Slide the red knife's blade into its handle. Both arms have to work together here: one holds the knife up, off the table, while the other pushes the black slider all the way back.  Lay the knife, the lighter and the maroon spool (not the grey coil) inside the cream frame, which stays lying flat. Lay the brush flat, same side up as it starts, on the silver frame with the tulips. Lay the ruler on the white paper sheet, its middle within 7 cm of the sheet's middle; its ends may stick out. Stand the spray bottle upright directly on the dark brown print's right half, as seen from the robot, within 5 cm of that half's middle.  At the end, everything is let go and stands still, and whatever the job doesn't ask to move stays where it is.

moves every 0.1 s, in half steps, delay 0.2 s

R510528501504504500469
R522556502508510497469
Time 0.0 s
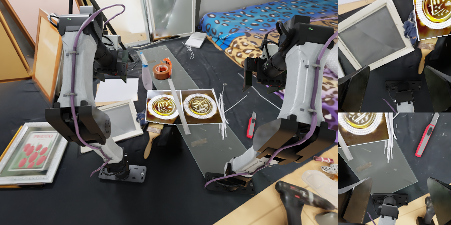C552 R583605362504589545600500490087 L447605375506588548599499490087

R530568501512512497481
R535554509521514492500
R540544517529514489500
R540548521529516489500
R532526521525512492500
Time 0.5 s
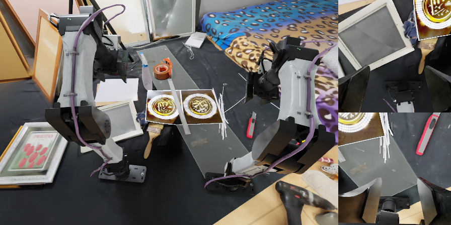C552 R587623359506590543599501485056 L447605375506588548599499490087

R534526525525512492500
R536532525527514492500
R540550517527516492500
R530526517523514492500
R534522523525514492500
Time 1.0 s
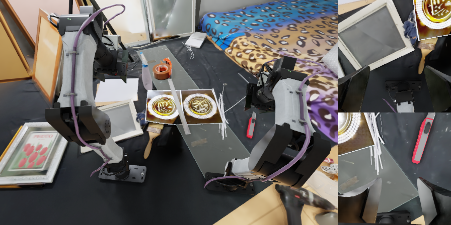C552 R592637359512587547597499477056 L447605375506588548599499490087

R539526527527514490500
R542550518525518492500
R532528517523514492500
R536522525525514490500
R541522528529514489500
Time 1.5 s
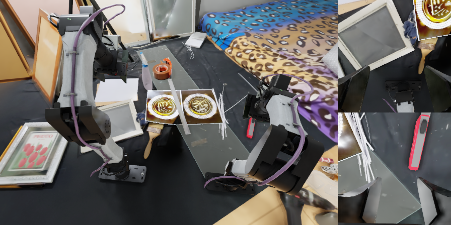C552 R596651359516585550595500470056 L447605375506588548599499490087

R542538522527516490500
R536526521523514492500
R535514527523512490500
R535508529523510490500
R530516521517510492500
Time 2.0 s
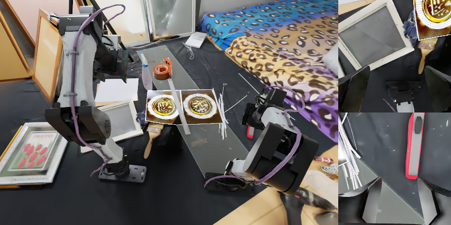C552 R601661360523580556593499463056 L447605375506588548599499490087

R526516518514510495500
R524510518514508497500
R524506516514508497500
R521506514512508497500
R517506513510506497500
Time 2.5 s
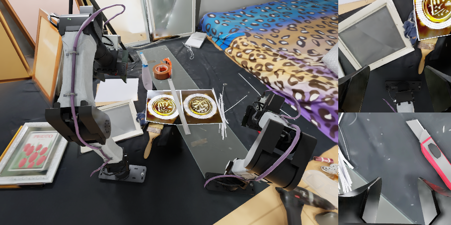C552 R604666361527576559592499460056 L447605375506588548599499490087

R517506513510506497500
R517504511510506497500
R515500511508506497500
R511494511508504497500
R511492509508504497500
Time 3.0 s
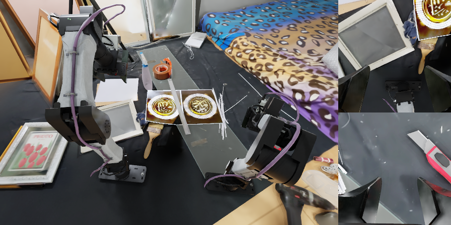C552 R605669361528575560591499458056 L447605375506588548599499490087

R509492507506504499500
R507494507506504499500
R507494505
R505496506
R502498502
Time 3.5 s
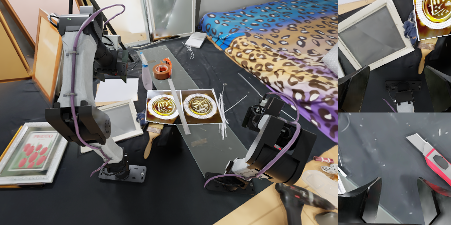C552 R606668362529573561590500457056 L447605375506588548599499490087

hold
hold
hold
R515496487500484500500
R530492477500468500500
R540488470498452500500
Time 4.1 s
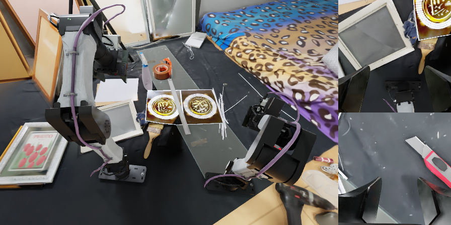C552 R607668362530573562590500456056 L447605375506588548599499490087

R530486475498436500500
R520482482500426500500
R514484481500424500500
R508492477500422502500
R506496475500422504500
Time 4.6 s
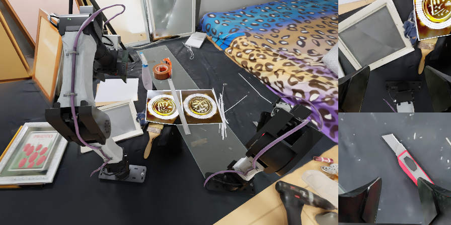C552 R621666354517573566597499477056 L447605375506588548599499490087

R502498476503426506500
R492498479503432508500
R482498484505440510500
R471494491505456510500
R469494491505462512500
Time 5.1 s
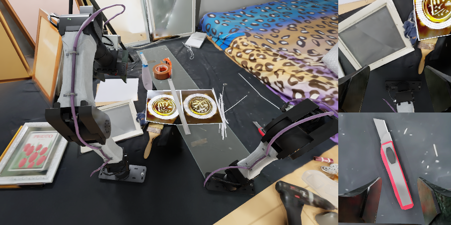C552 R630667349495574567599497511056 L447605375506588548599499490087

R471492493505468512500
R481492494505470512500
R479494492503472512500
R477492492503474514500
R477492492503474514500
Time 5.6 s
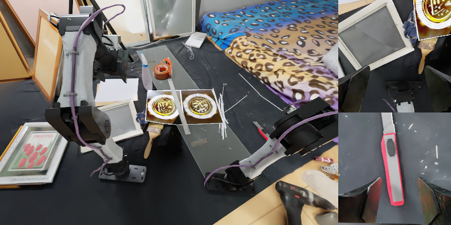C552 R631668347485574565596496527056 L447605375506588548599499490087

R475490494505478516500
R470490497505484516500
R464488501505488516500
R464486503505492516500
R466486503505494516500
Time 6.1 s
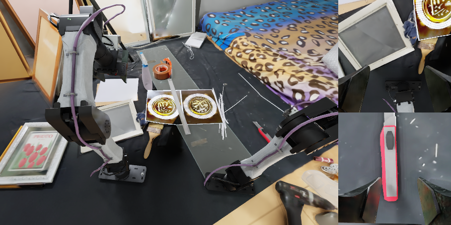C552 R633669345480575563594496535056 L447605375506588548599499490087

R466486505504494518500
R470488503503494516500
R474492500501496514500
R476498498499498512500
R482500496497500508500
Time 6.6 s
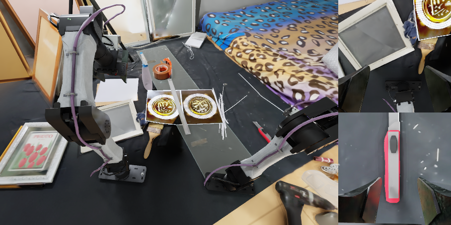C552 R631667346476572565593498537056 L447605375506588548599499490087

R490502497
R496502498
hold
hold
hold
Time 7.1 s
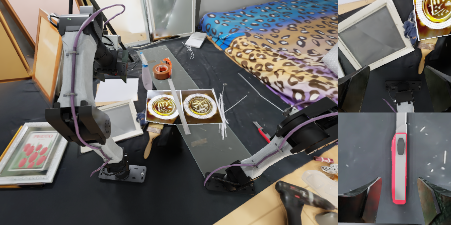C552 R629667345473572564593501538056 L447605375506588548599499490087

R505516488
R508528479
R508532479
R506536481
R505536488500500498500
R505534491
R510528495501500494500
R512524497501500492500
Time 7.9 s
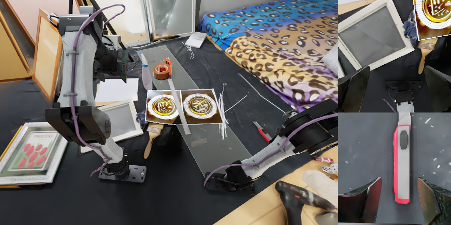C552 R628672343471571564593505537056 L447605375506588548599499490087

R512524497503500492500
R512528497501500492500
R510530497501500494500
R512524499501500492500
R512518499501500492500
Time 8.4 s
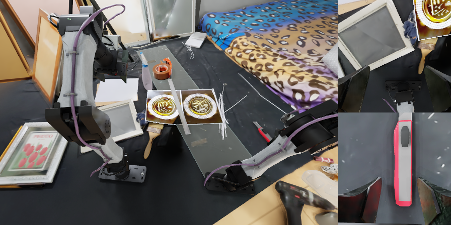C552 R628675343471571564593505537056 L447605375506588548599499490087

R512514499501500492500
R510512497501500494500
R508512497501500494500
R508512497
R508510497
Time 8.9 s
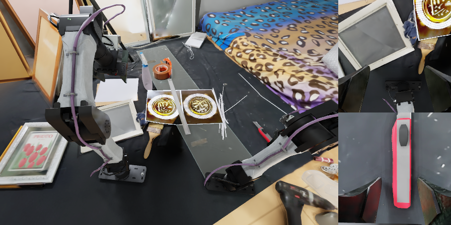C552 R629676343472571564593504537056 L447605375506588548599499490087

R508506497
R504502500
hold
hold
hold
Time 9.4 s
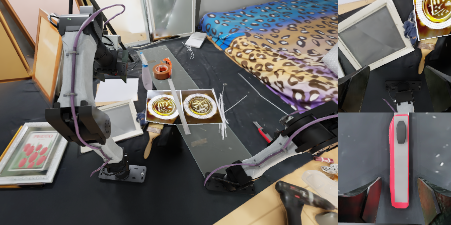C552 R630677343473571565593502536056 L447605375506588548599499490087

R498500500500498500460
R498500500500498500460
R498500500500500500460
R498500498498500500473
R498500498498500502472
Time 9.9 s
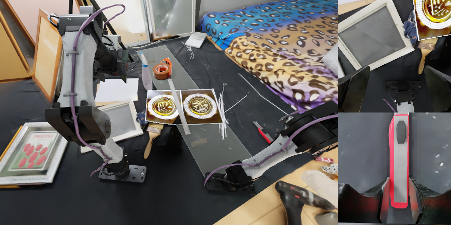C552 R630677343473571565593501537028 L447605375506588548599499490087

R498500498498500502472
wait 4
R488472501498496502490
R476444506496492504490
R468420507495490507490
R455404516496488504490
R442398521498486504490
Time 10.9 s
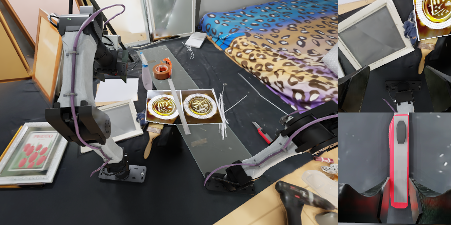C552 R628675342470572562592506538028 L447605375506588548599499490087

R428400521496486504490
R443422515498490504490
R437440514497492506490
R427452517497494506490
R412456524497492506490
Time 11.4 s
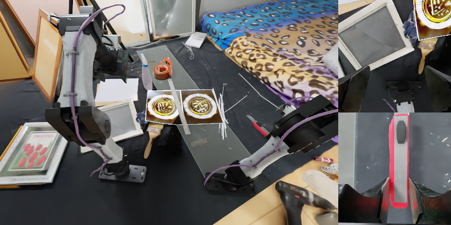C552 R618663346462573557588509547028 L447605375506588548599499490087

R423462517497496506490
R425470515497498508490
R421476515497498508490
R407478520497496508490
R430476520
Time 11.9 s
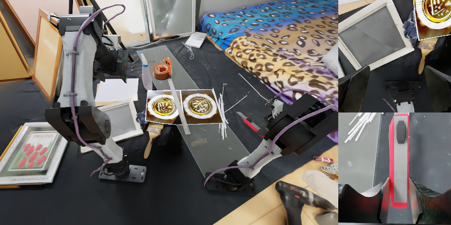C552 R604660349455573552584514552028 L447605375506588548599499490087

R438476526502500502490 L524512502504502496460
R438478530502500502490 L547526506507506491460
R423478535502496502490 L567534506513506487460
R440478529 L553514507517504486476
R442478529506500501490 L557504513523502484483
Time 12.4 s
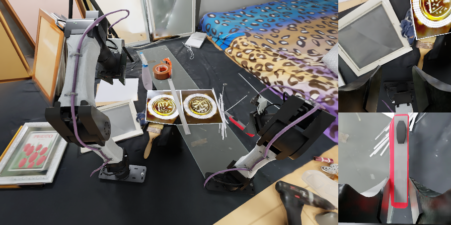C552 R588659352448573544579521558028 L452612374509589545599497486042

R439478534506500501490 L566506518524502482495
R423478539506498503490 L582522517522506478500
R441478533508500503490 L566512516520504480500
R443478533508502503490 L564508520522502480500
R437476538508500503490 L570506524524504478500
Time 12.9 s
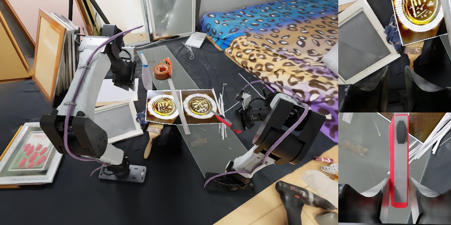C552 R573659356444574538574525562028 L463618375517585550598491482025

R420476543509496505490 L584516519524506476500
R439476538508500503490 L564504518522504480500
R441476537508502503490 L566502520522504478500
R435474540509502505490 L570502524524504478500
R420474543510498505490 L584514521524506476500
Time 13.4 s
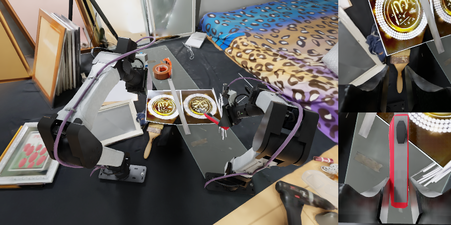C552 R561658359440573532571530563028 L475625376526579556596484478025

R439474538510500505490 L564504518522504478500
R441476539510502505490 L562498523524502478500
R436476544510500505490 L569496526526502478500
R418476548511496507490 L580506523528504475500
R436476544511498507490 L562498523522502480500
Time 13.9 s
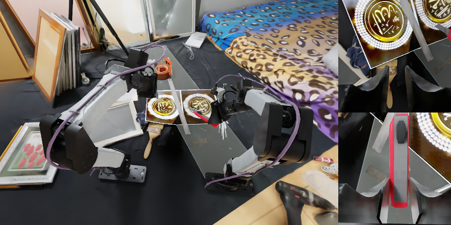C552 R547658362437572527567534566028 L488632377536572559593477471025

R438476552511500507490 L561496527524498478500
R435472558511500507490 L567492532528498477500
R425468563513498507490 L575508527526502478500
R437468558515500509490 L559502527522500480500
R464468549515504507490 L549496532520498482500
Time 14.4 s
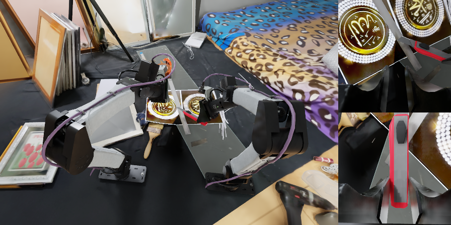C552 R534658365433572520562538569028 L501639377547564561588471463025

R482470544516506505490 L545492530520496482500
R490470541516504505490 L542494524519498484500
R489470539516502505490 L536496521515498487500
R489472537516502505490 L530492521513496487500
R489472535516502505490 L526490520513496489500
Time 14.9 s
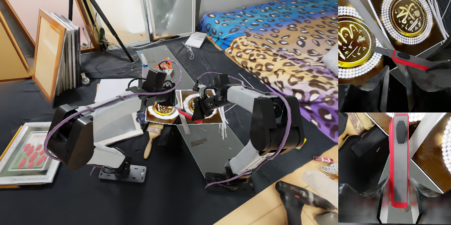C552 R531658366433571520562539568028 L509642379552556564585467460025

R491476531516502505490 L524494518511498491500
R492482521512500503490 L522496516511498491500
R495486512508500503490 L521498514509498491500
R497488506 L519496512509498491500
R498492502 L515492513507496493500
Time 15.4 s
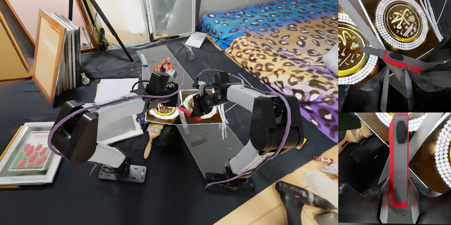C552 R529656371432569525562536569028 L513643380555552565584465458025

R498492498 L509488511507496493500
R498494498 L505488512508496495500
R498494498 L503490510506496495500
R498494498 L503492510506496495500
R498494498 L503494508504496496500
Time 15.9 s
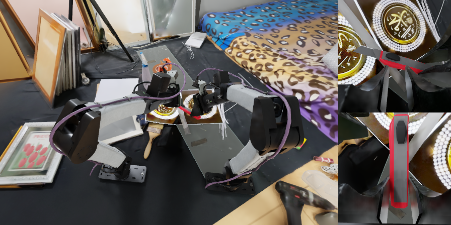C552 R529656371432569526562536570028 L514643381555550566583465457025

R498494498 L502496504
R498494498
hold
hold
hold
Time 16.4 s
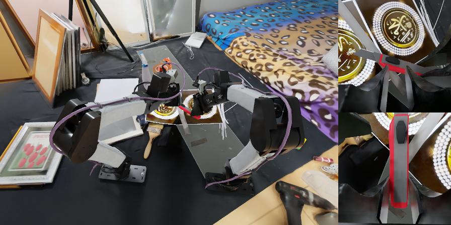C552 R529655371432568526562535570028 L515642382555548568583464458025

hold
L502504504
L505506508
L507508513
L509504515
L512500517
L512494521
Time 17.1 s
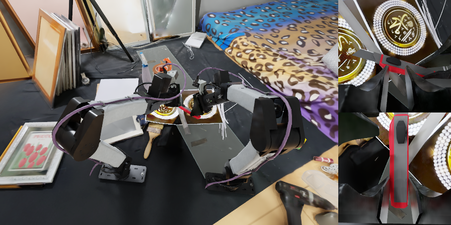C552 R529655371431568526562535570028 L515645382554550567584464459025

L514490523
L514486525506500497500
L516480525508500497500
L514474525508500495500
L514474525508500495500
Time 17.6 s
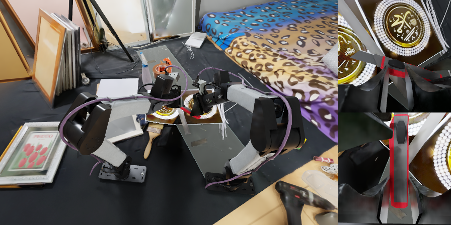C552 R529655371431568526562535570028 L516649384554552566584465459025

L514478525508500495500
L514484525508500495500
L512486525508500495500
L512482521508500495500
L508484517508500495500
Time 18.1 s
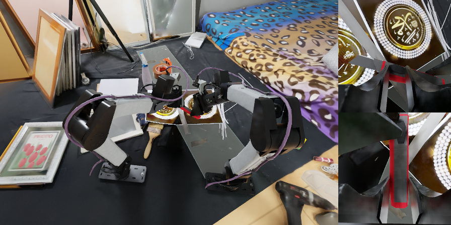C552 R529655371432568526562535570028 L518651386554551567584465459025

L505490512506500497500
L501496508
L498504504
L496512500
L494516499
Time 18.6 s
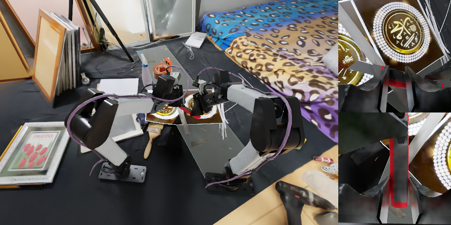C552 R529655371432568526562535570028 L518650387555549568584464459025

L494516501
L494518499
L494516499
L494516499
L494514499
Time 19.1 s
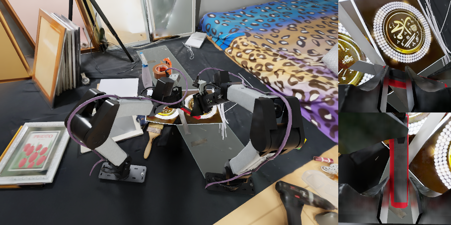C552 R529655371432568526562536570028 L518652387555546569583464458025

L494514499
L494514499
L494514499
L494514497
L496512496
L495512494
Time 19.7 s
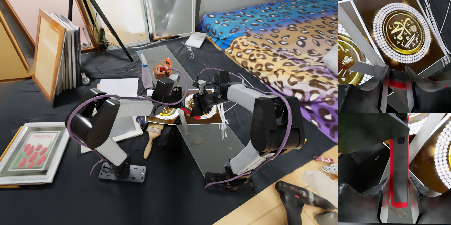C552 R529655371432568526562536570028 L518652387555546569583464458025

L495512494
L497512494
L497512494
L500500500500500500500
L500500500
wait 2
L513498489500504500500
L526498478500510500500
L535498469500512500500
L545498460500516500500
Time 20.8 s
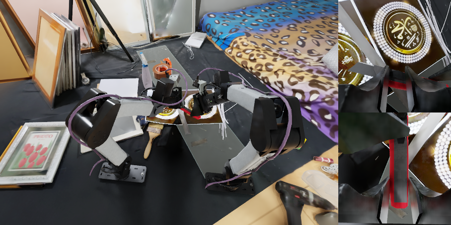C552 R529655371432568526562536570028 L518652387555547569583464458025

L556498449498522496500
R498498504 L565496442497526494500
R499498506 L567494438495530492500
R497496508 L567492438495530490500
R497496508 L561492440493528491500
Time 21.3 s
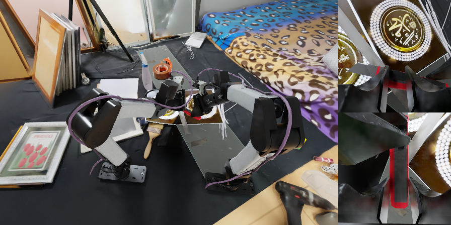C552 R530655370432570525563537569028 L522653383555547569584469455025

R497496508 L553492447493526491500
R497496508 L550492449493524491500
R497496508 L548494450493524491500
R497496508 L549494447493524491500
R497496508 L549494447491526491500
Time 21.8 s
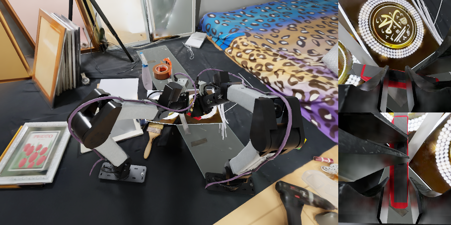C552 R530655370433570525563537569028 L526653380558547567582470451025

R497496508 L548494448491526491500
R497496508 L551494443491526491500
R497496508 L549494445491526491500
R497496508 L549494445489526489500
R497496508 L549494445489528489500
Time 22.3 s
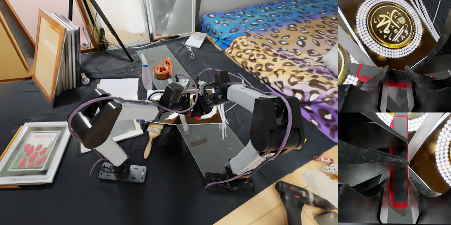C552 R530655370433570525563537569028 L526653380557547568582471451025

R497496508 L549494445489528487500
R497496508 L549494445489528487500
R497496508 L549494445489528487500
R497496508 L549494445489528487500
R497496508 L549494445489528487500
R497496508 L531488467491520491500
R497496508 L515482489495512494500
R497496508 L499474506496506498500
R497496508 L484464522498500502500
L471442509487498511500
R503504494 L461422493478496518500
R507510485491502495490 L443438467472494525523
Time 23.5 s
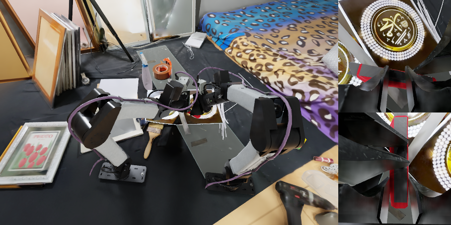C552 R528654373430566528561534572028 L525650382555548569584473452025

R510514479487502493490 L431456448474492524523
R510516479485504493490 L433478446478492520515
R510516479487504493490 L431490446480490518500
R510516479487502493490 L433486452483488516500
R510514481487502493490 L436482454487486513500
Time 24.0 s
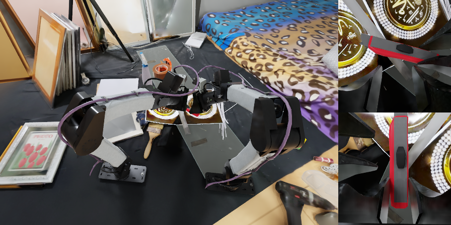C552 R528653373429565529560533573028 L514649374542570558589481459048

R509512483490502495490 L433484452487484515500
R505508491494502497490 L429492450485482517500
R504504496 L429500448485482517500
L429506444484482518500
L426510440484482520500
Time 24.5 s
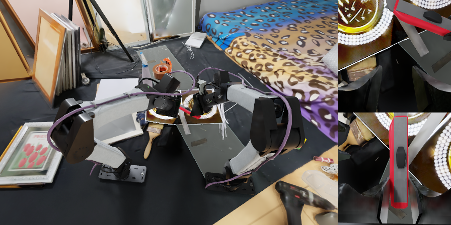C552 R529655371432568526562536570028 L502651364528582550593489466048

L431510444484484520500
L433520448487486515500
L437528451491486513500
L442530457495488509500
L460512476500490504500
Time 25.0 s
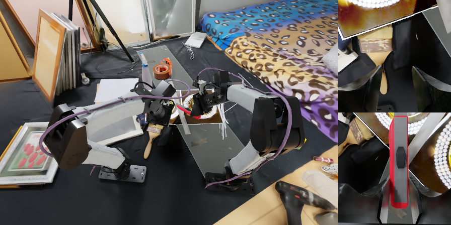C552 R529655371432568526562536570028 L489659352513591540596499472048

L473508488504492500500
L480506498508492495500
L480510498508492495500
L488506505511492493500
L497498512513494491500
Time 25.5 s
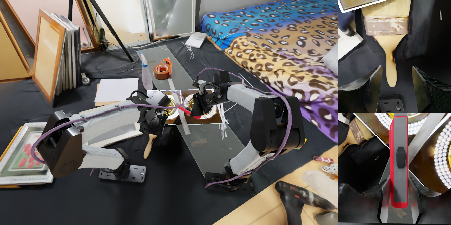C552 R529655371432568526562536570028 L481666345506594535597503474048

L499496516513494491500
L502494518513494491500
L502494518513494491500
L502494518513496491500
L502490518513496491500
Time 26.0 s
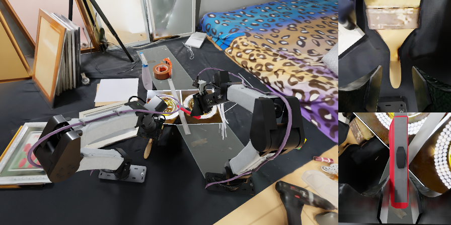C552 R529655371432568526562536570028 L479669343506594534597503475048

L506486520513496491500
L508482521513498491500
L508482521513498491500
L508482519513498491500
L508482519513498491500
